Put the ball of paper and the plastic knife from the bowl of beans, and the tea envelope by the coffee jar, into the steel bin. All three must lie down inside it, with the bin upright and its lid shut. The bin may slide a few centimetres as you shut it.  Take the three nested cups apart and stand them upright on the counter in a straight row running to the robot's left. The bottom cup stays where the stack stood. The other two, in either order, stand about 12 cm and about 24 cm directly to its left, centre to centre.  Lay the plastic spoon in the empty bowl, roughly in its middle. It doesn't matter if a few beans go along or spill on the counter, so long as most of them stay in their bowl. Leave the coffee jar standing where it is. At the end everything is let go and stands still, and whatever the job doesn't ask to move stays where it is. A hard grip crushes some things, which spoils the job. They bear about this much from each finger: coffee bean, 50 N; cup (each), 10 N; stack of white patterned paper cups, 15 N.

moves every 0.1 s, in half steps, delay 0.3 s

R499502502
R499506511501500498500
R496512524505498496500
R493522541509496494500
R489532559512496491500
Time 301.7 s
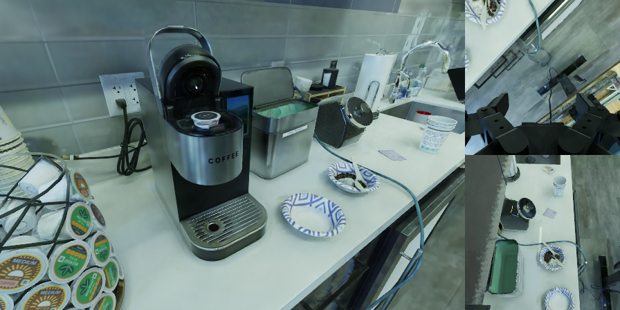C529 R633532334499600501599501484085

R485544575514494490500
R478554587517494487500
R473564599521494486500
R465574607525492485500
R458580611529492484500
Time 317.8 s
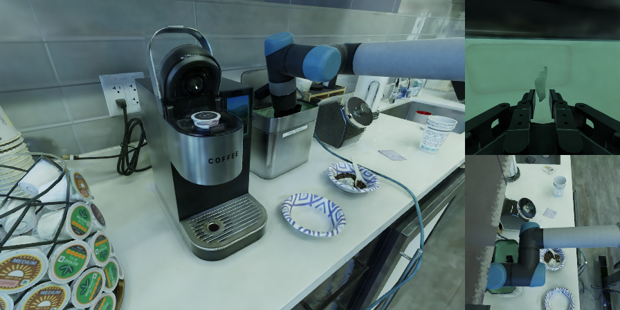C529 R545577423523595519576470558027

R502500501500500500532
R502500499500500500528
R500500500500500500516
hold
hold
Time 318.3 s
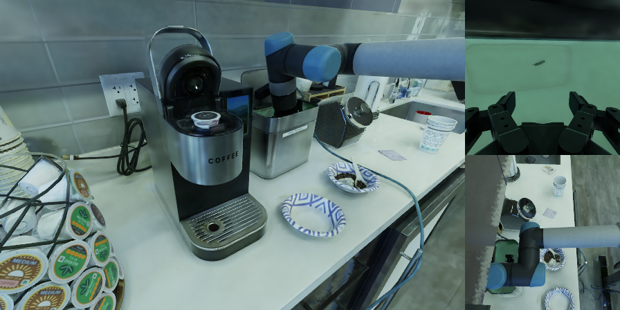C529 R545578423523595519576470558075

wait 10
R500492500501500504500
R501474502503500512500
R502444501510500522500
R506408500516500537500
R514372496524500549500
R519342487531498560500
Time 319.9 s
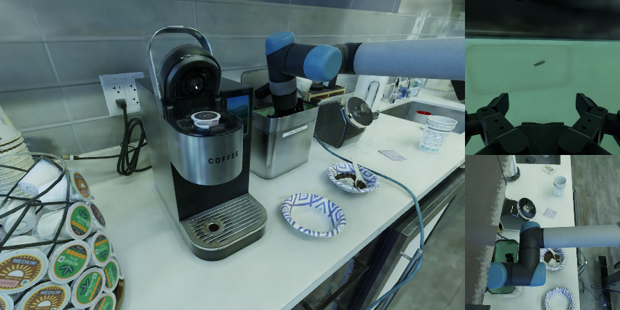C529 R545577424522596519576471558085

R528318474537494567500
R536304457542492570500
R544300440543488567500
R549308427544486563500
R549326420542486557500
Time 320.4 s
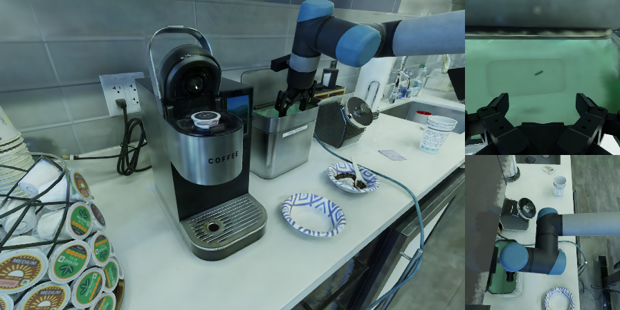C529 R547558423497595531582484555085

R546356423537486546500
R537394436528490534500
R525432454518492522500
R515460471512496513500
R510480485506498507500
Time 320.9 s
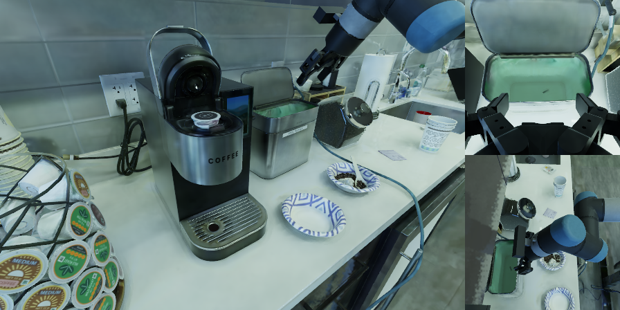C529 R553530413467580549581498559085

R506492492
R503496495
R503498497
R508508506
R527530532501504502500
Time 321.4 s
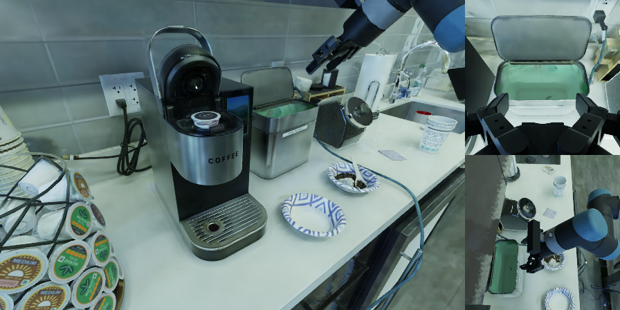C529 R556524409460574554580500560085

R560566567502510501500
R599608606503516503500
R645652637505524503500
R625630615503520503500
R661656626503524503500
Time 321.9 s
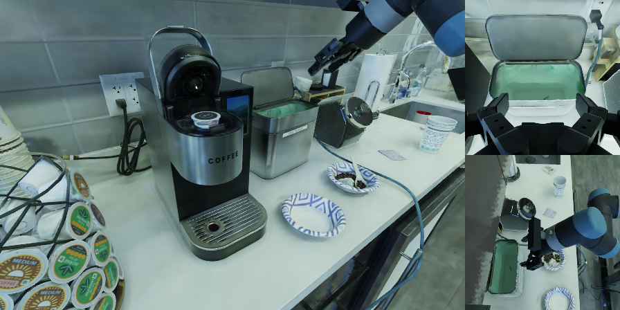C529 R559526412460573555581500559085

R699680628505528505500
R666650600503524503500
R705672600505528503500
R655630568502520501500
R694654565505526503500
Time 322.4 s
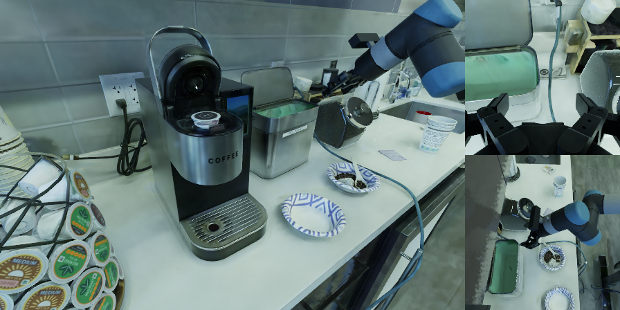C529 R581547431465571561587500549085

R728670554507530502500
R689642540505524503500
R714652527507528502500
R720652509507528502500
R675620502504522501500
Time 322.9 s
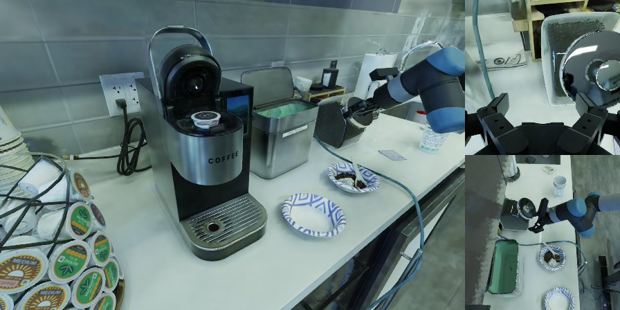C529 R610569443473568568593500537085

R677620489504524501500
R666608480504522501500
R650598474504520501500
R622580475502516501500
R582556482502512499500
